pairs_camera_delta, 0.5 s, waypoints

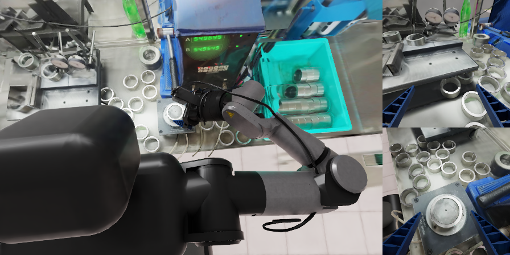R -43 -64 710, -65 -1 76, 28 -94 22, 84. L -503 22 724, 19 -85 50, 98 20 -4, 101. Camera 844, 0 -22 -97

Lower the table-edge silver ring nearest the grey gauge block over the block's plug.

R: position x=+27 y=-1 z=-36 rotation rx=+0.1 ry=+0.5 rz=-0.1 grip=+1
